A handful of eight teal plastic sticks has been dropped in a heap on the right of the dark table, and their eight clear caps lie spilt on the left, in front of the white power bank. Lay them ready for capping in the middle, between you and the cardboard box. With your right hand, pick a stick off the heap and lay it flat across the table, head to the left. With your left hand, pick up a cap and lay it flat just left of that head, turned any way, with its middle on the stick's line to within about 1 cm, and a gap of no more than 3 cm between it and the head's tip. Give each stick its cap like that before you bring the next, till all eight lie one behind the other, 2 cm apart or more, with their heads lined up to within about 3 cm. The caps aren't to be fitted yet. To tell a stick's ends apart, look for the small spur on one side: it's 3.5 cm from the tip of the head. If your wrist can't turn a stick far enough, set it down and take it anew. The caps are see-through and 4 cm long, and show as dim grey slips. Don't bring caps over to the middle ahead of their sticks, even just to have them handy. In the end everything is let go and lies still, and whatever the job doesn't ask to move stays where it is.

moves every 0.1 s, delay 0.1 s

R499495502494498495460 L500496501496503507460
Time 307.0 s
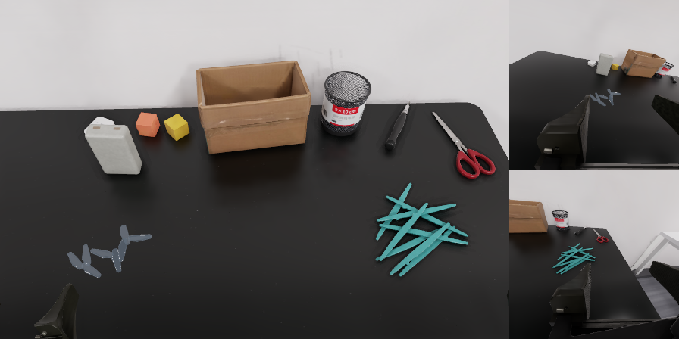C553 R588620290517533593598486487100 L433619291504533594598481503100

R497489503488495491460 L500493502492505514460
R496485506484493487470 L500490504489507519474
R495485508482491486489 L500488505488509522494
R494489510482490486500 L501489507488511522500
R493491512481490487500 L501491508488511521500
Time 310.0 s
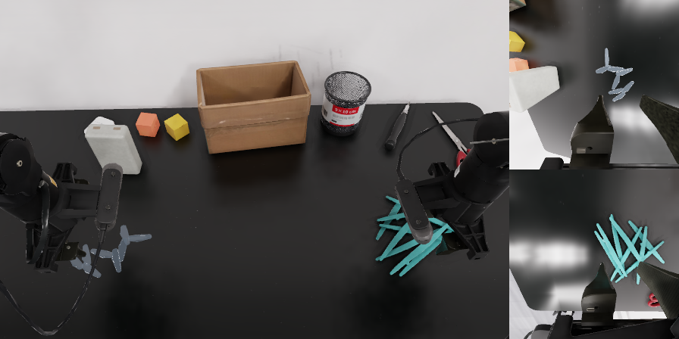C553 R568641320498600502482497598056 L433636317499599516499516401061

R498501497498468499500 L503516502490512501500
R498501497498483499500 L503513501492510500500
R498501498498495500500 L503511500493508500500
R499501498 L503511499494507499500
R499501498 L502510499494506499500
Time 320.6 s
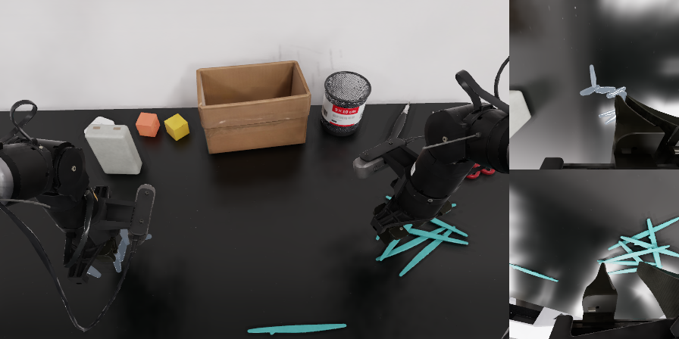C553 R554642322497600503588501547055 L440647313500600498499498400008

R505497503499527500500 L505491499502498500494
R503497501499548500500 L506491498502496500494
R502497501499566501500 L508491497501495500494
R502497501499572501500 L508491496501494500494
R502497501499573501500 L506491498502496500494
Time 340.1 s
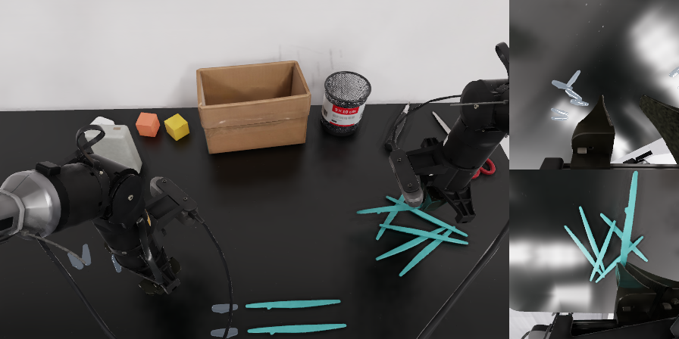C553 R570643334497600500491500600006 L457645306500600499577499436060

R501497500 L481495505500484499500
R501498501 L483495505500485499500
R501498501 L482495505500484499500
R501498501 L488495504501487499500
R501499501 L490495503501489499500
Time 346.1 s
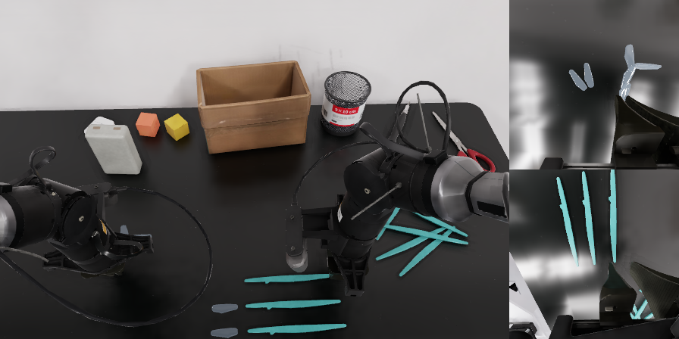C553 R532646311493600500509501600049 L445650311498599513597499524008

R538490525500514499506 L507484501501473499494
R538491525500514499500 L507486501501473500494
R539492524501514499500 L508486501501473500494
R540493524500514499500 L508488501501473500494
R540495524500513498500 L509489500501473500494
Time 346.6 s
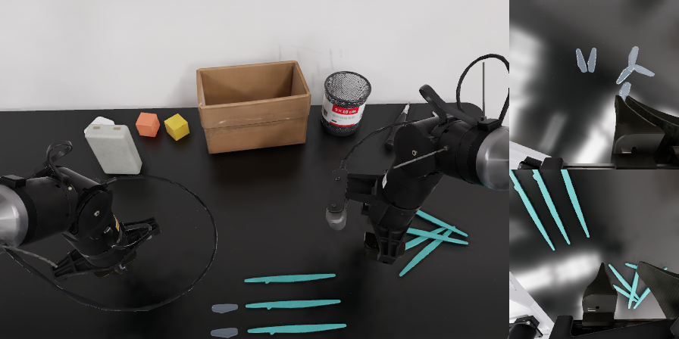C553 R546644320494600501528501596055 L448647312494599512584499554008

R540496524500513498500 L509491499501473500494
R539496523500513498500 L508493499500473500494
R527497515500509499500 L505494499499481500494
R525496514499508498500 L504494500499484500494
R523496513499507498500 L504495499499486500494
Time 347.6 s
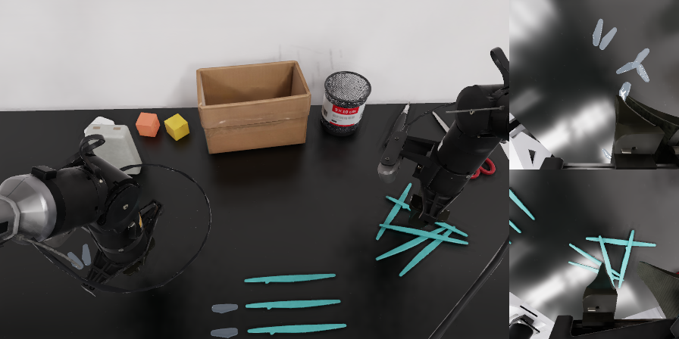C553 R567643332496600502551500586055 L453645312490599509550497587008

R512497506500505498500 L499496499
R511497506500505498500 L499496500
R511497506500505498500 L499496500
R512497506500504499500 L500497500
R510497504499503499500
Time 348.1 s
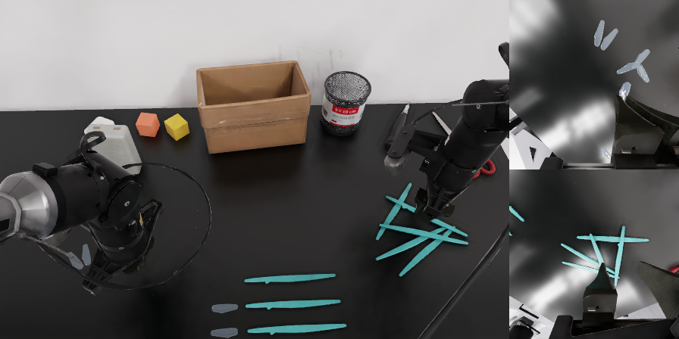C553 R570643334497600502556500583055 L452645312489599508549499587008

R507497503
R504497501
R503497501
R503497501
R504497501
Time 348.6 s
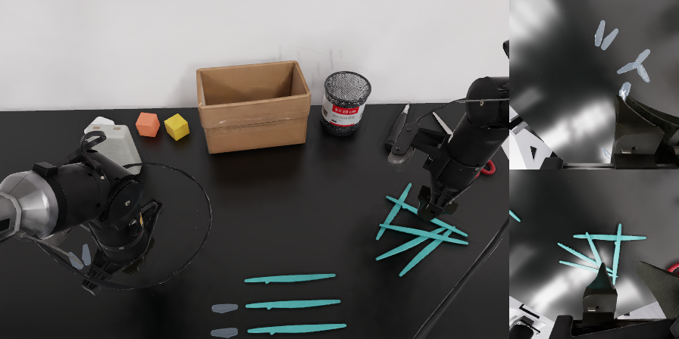C553 R571643335497600502557500582055 L452645312489599508548499587008

R503498501
R503498500
R501499500
hold
hold
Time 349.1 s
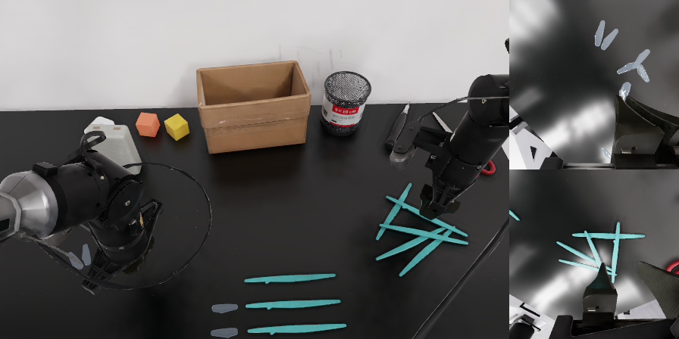C553 R572643335498600501557500582055 L452644312489599508548499587008

hold
R501503500501500500466 L512501499500496497494
R501506500501500500466 L525502498499492495494
R501508500501499500480 L536503497499489493494
R502511499 L541506494497488492494
R502513500 L541508493496487492494
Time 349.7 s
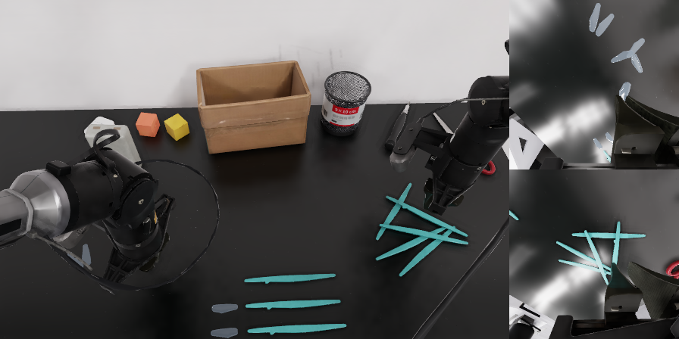C553 R572644335498600501557500582022 L462644312494599509541495591008

R501514500 L542508493496487492494
R500517500 L542508493496487492494
R500520500 L542508493495487492494
R500521500 L541510494495487492494
R500520500 L542511494495487492494
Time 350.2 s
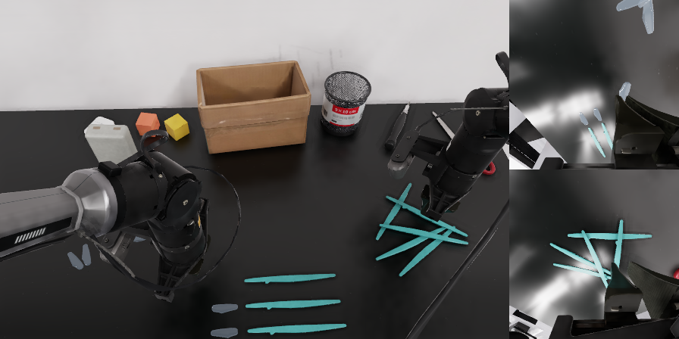C553 R572649335498600501558500582022 L478645310503600505525495597008

R499516500 L536516495495488492494
R499512500 L531520496496488493494
R499508500 L521520498497492495494
R498506499 L513518499498495497494
R498505499 L507513500499498498494
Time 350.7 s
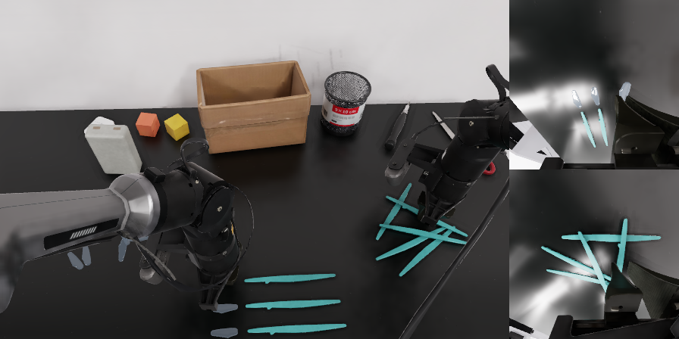C553 R573653335498600501558500581022 L488651308509600500513498599008

R498505499 L504511501
R498504499 L501508500
R498504499 L499507499
R498503499500499500485 L498507499499499500514
R498502499500499500485 L498507499499499500512
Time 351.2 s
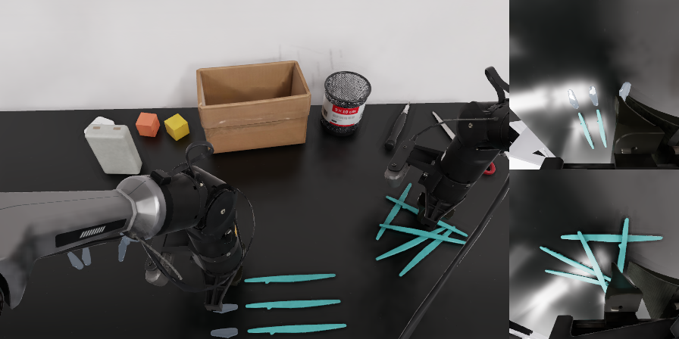C553 R573653335498600502558500582019 L489651309510599501513498599009

R499501499500499500493 L498506498499499500509
L498507498
L498507498
L498506498
R500495499500500500493 L498498499499502500500
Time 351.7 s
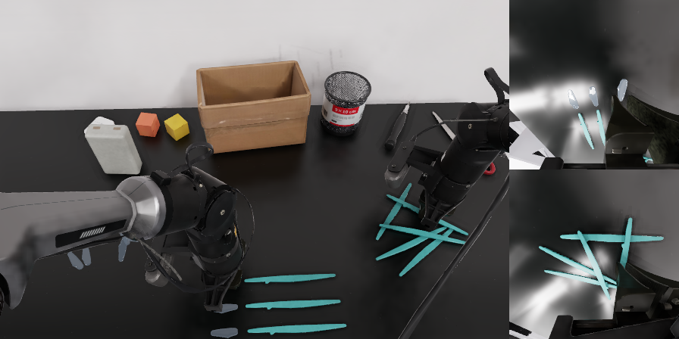C553 R573654335498600502557500582007 L488652309510599501512497599019

R500489499500500500493 L497488499499505500500
R500484499499500500495 L490483501500513500500
R499480499500500500495 L485478504501520500500
R498480500500495500495 L479479507502525500540
R498481502501491500495 L476483507503526500540
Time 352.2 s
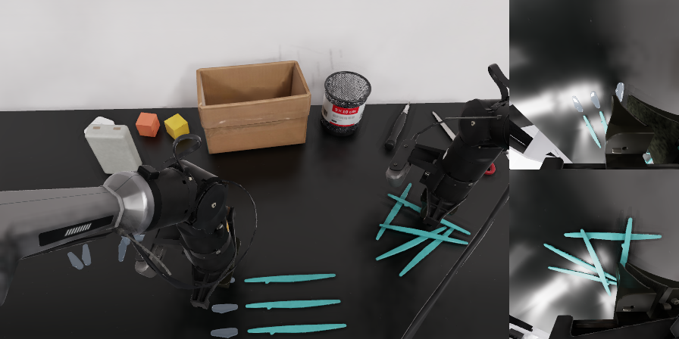C553 R573651334498600501556500583006 L485648309510600500530497595033

R496483502501488500495 L474487507503527500528
R494485501501487500495 L472490506502527501508
R492486500501486500495 L471493505501527502500
R492487500501486500495 L470494505501527502500
R492487500501486500495 L470495505502527502500
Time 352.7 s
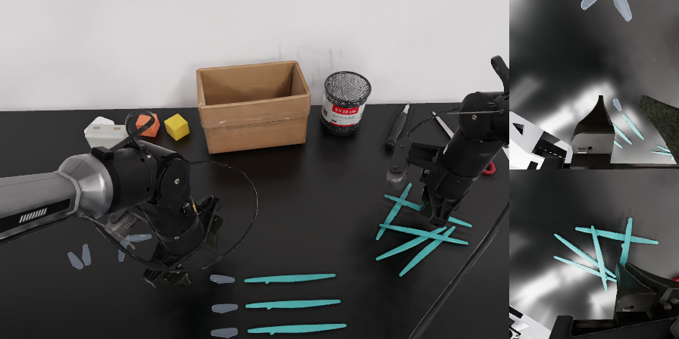C553 R571648334498600501540500591006 L475645313509600499561495579060

R492488500501486500495 L470496505502528502500
R491489500501486500495 L470496505502528502500
R491490499501486500495 L469496506502528503500
R491490499500487500495 L468495506502528503500
R491490498500487500495 L468495506502528503500
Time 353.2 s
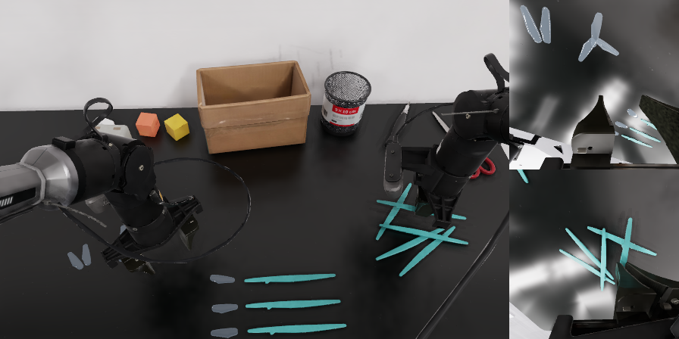C553 R568646333498600501524499597006 L465645315508600498583494556060

R491491498500486500495 L469495505503528503500
R491491499501486500495 L469496505503528504500
R494491500501491500495 L478496503502519503500
R494492499501492500495 L480496504502518503500
R495492499500492500495 L482496504501516502500
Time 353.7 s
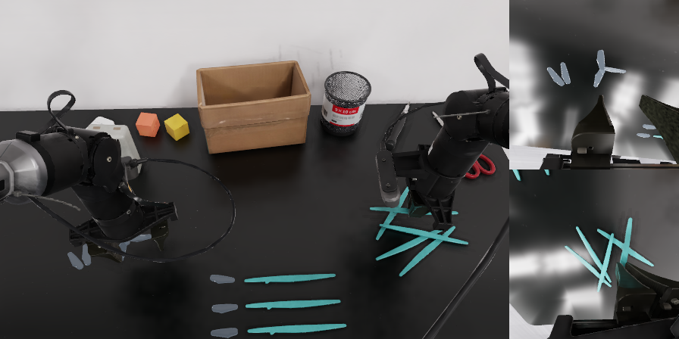C553 R564646332497600501506499600006 L454645316505600499597495524060

R495493499500492499495 L481496504501517502500
R496493499500494499495 L485496503501513502500
R498493500500497500495 L487495503501511502500
R500493500 L489495502502510502500
R500493500 L489495503502510502500
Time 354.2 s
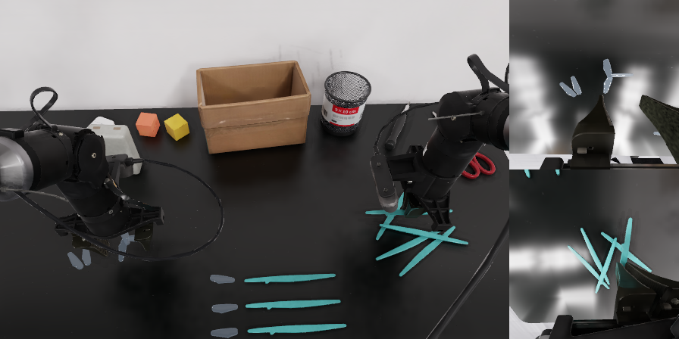C553 R563646332497600500499499600006 L449645317504600499600496508060

R501493501 L489495503502510502500
R501493501 L488496503501510502500
R500494501 L488496503501510502500
R500495502 L491496502501507502500
R500497502 L494495502501504501500
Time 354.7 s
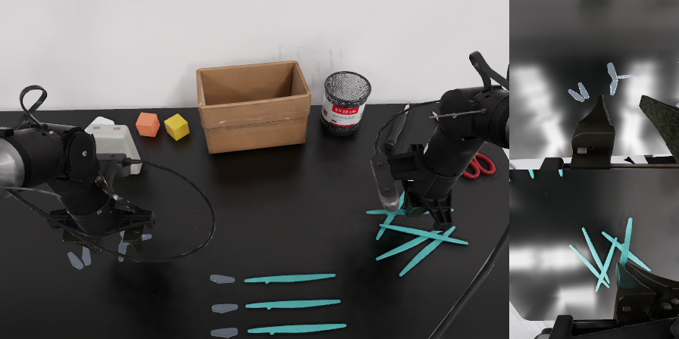C553 R562644332497600500498500600006 L446644318502600499600498497060

L497495501
L497496501
L498496501
L498495501
L498496501
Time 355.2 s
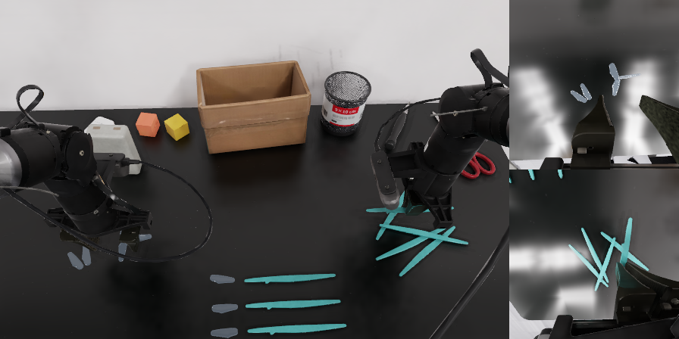C553 R562644332497600501498499600006 L445644318502600499600498495060

L499497501
L499498501
L500499502
hold
hold
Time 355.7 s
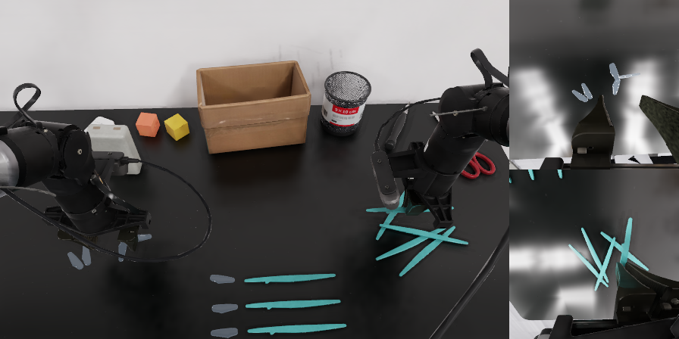C553 R562644332497600501498499600006 L444643318502600500600498495060

hold
hold
hold
R488501495 L500500500500500500464
R475502491 L500500500500500500464
R463503488 L500500500500500500478
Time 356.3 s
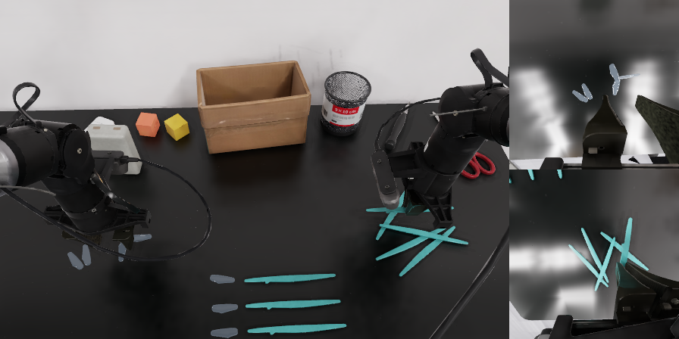C553 R560644332497600501499499600006 L444643318502600500600498495028

R457504485
R457505484500499500495 L500503500
R458505484 L500505501
R459505484 L500507501
R459505485 L500510500500501500500
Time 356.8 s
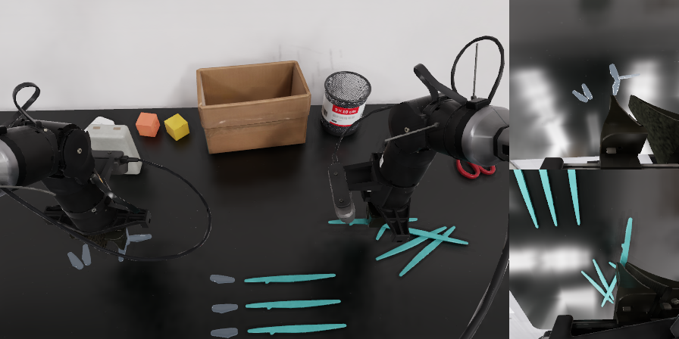C553 R545644326497600500498500600006 L444643318502600500600498495025

R458505486500499500495 L500512500
R457506487 L500514500
R457507487 L499518499
R457507487 L499521499
R457509487 L500522498
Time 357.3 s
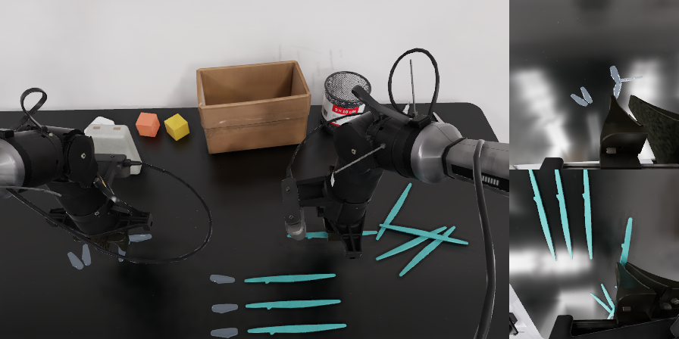C553 R526645321496600500497499600006 L444647319502600500600498494025

R458510486500499500495 L500522498
R465515487 L500518498
R471519488 L500514499
R482519493 L500510499
R490517497 L500508498
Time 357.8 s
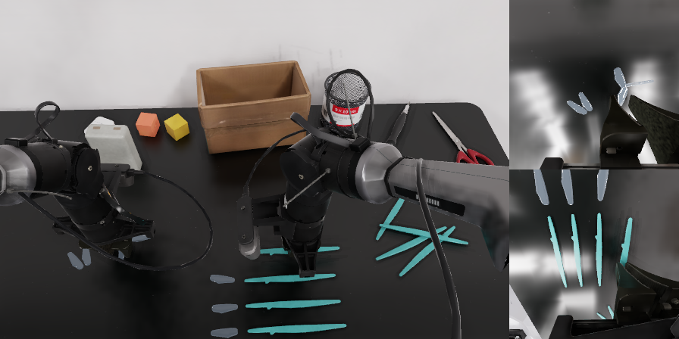C553 R513650316497600499496501600006 L444652319502600500600498494025

R494512500 L500507497
R495509501 L500507497
R498507501 L500506497
R500506501 L500506497
R500505501501499500514 L500505498499500501484
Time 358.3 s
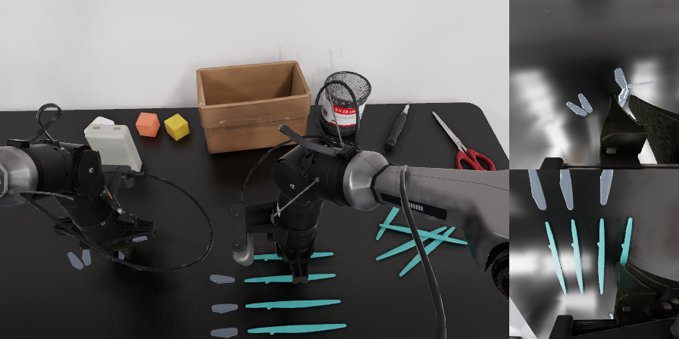C553 R512652316497600499496500600006 L444653318502600500600498494025

R500505500500499500512 L500503499500500500484
R500505500500499499509 L500501500500500500493
R500505499
R500505499
R500505500
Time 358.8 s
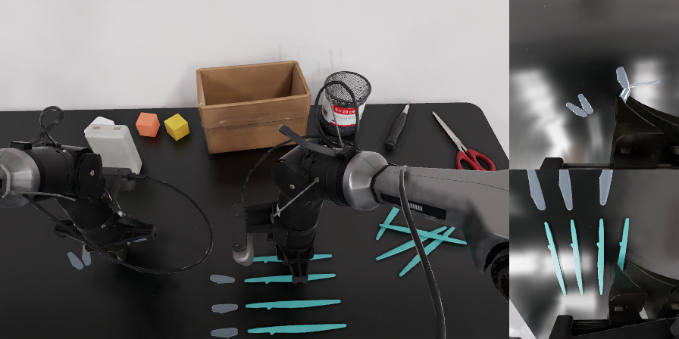C553 R512652316497600499496500600017 L444654318501600500600499493009

R501495500 L501494500500500500492
R502485500500501500500 L501488499500500500492
R514477503500504499500 L500483499500502500494
R525472507500506498500 L501478500500504500494
R537476510500507497539 L503478501500512500494
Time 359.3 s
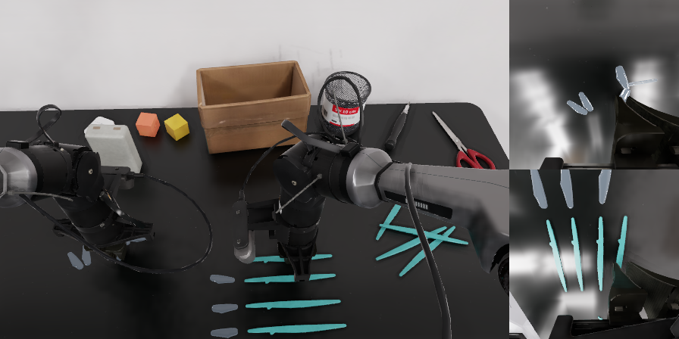C553 R514649317498600500497500600017 L444652318501600500600499493008

R544484510500508496539 L505480501501519500494
R547491509499508496525 L508483500501525500494
R547495508499508496506 L511485500501527500494
R547496509499507496500 L512486500501527501494
R547497509499506496500 L513487500501527501494
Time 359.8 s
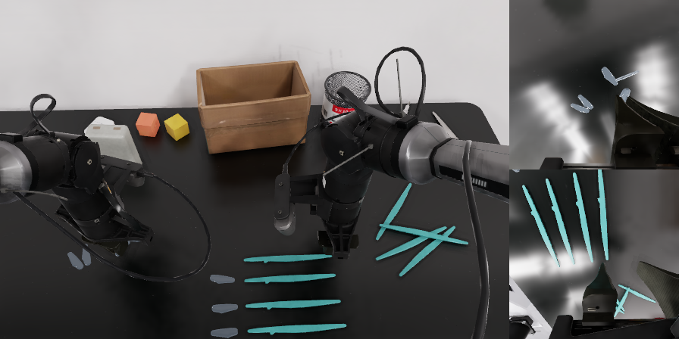C553 R532644322502600500511500599055 L446647317501600499593499463008

R547497509499506496500 L513488500501527500494
R546497508499506496500 L513489501501526500494
R532497504499504497500 L509491501500519500494
R528497502499503498500 L509491501500516500494
R526497502499503498500 L508492500500515500494
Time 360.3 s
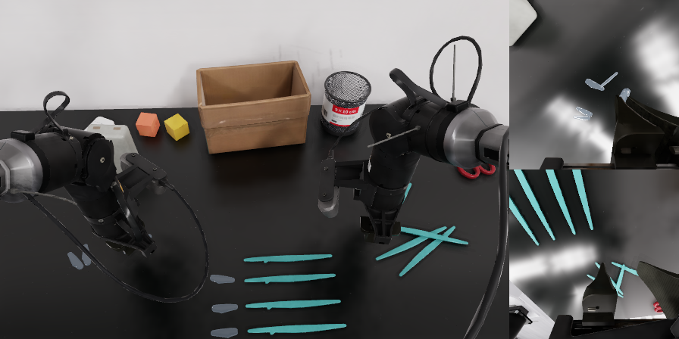C553 R547644326506600500519499598055 L450646317501600499578499437008

R527497502499503498500 L508492500500515500494
R522497501499502498500 L507493500500513500494
R519497500499502498500 L505493500501508500494
R516498499 L503494500500504500494
R514498499499502498500 L502494501
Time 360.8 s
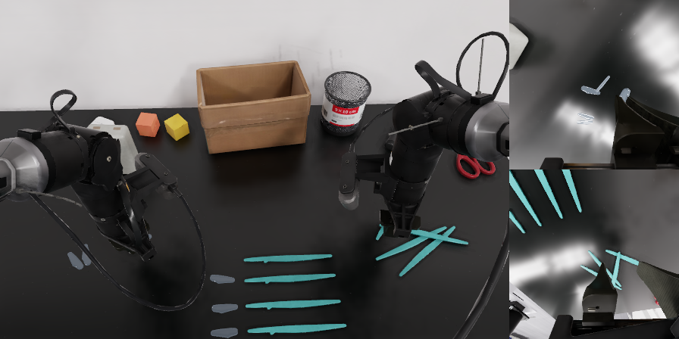C553 R554643328507600500523499597055 L451645316501600499568499427008

R513498498 L501494501
R512498498499502498500 L501494501
R512498498 L501495500
R512498498498502499500 L501496500
R510498498 L501497500
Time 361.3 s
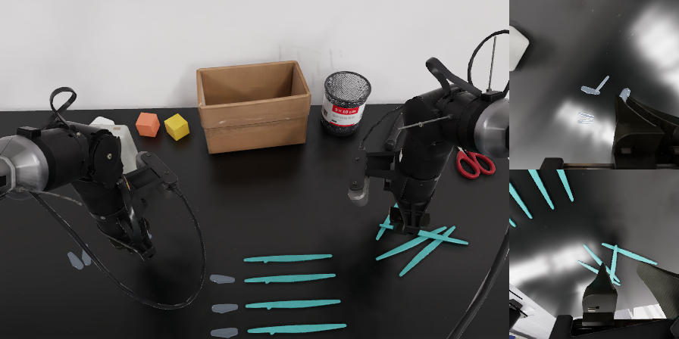C553 R558643329509600500525498597055 L452644316501600499568499426008

R507498497
R503498497
R502498498
R502498498
R502498498
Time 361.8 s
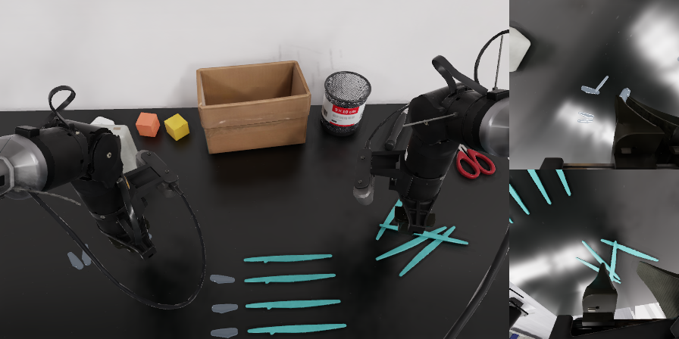C553 R560643329509600499526499597055 L452644316501600499567499426008

R501498498
hold
hold
hold
hold
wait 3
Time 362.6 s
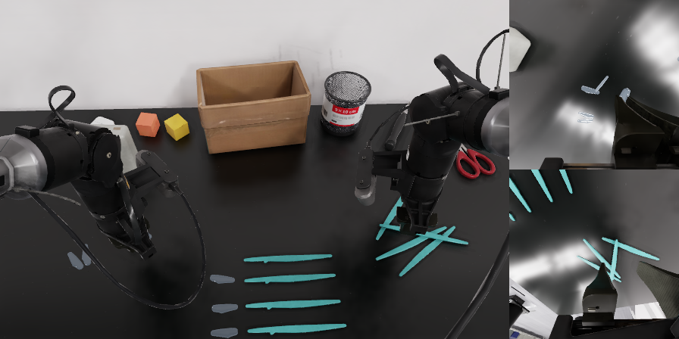C553 R560642328509600498526500597055 L452644316501600499567499426008

R500504500500500500466 L511502499500507502494
R500506501501500500466 L522503498500513504494
R500509501501500500479 L531504498500519506494
R500512500 L532506497498520507494
R500513500 L532508496497520508494
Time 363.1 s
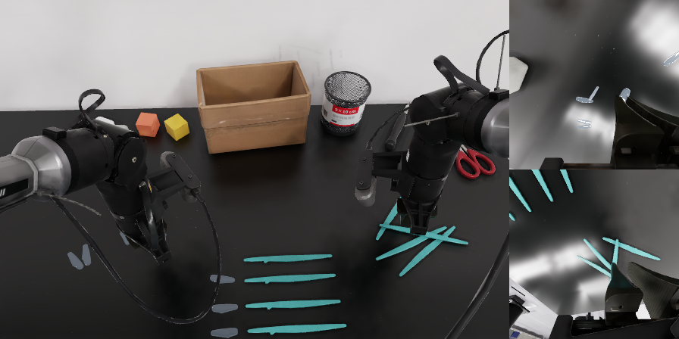C553 R560643328509600498526500597022 L461643316497600501554502416008

R500515501 L532508495497520508494
R500519501 L531509495497521508494
R500523501 L531509496496521508494
R501524500 L531510496496521508494
R501523500 L530511496495521508494
